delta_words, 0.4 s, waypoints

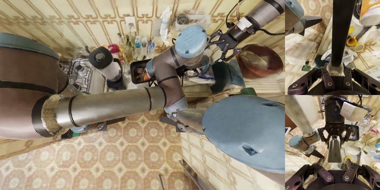R 358 385 316, -40 89 -21, -46 0 89, 88. L 297 420 286, 55 79 29, -46 -1 89, 54. Camera 833, -1 97 25, 100 1 0

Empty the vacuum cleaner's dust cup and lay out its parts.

R left 14 down 29 near 6 tipaway 0 close 1 L left 1 down 1 tipaway 0 close 40
